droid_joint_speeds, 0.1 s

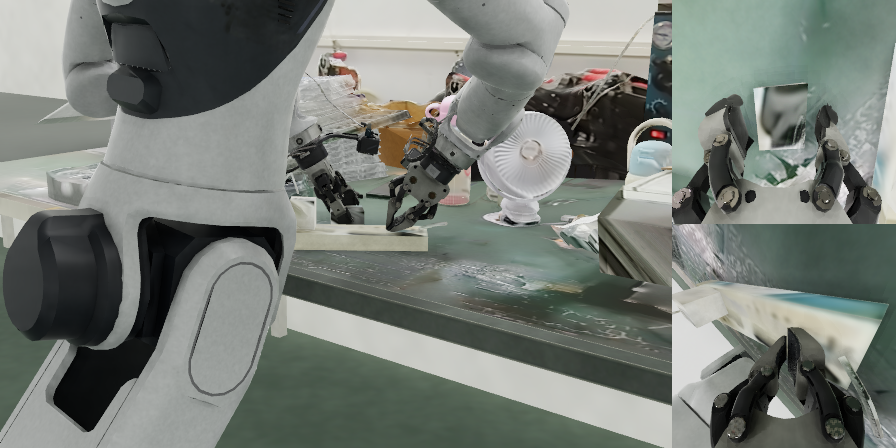R joints -22 -88 -2 -45 16 -7 70, 353 83 34, -40 47 -79, 52 -59 -61, 0. L joints 82 -56 -73 -96 60 -26 -54, 400 244 15, 37 -34 -86, -67 -74 0, 69. Camera -585 -868 377, 63 73 -25, 76 -65 0

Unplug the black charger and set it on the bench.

[0.00, 0.00, 0.00, 0.00, 0.00, 0.00, 0.00, 1.00, 0.03, 0.13, -0.17, -0.45, -0.32, 0.10, -0.42, 0.41]
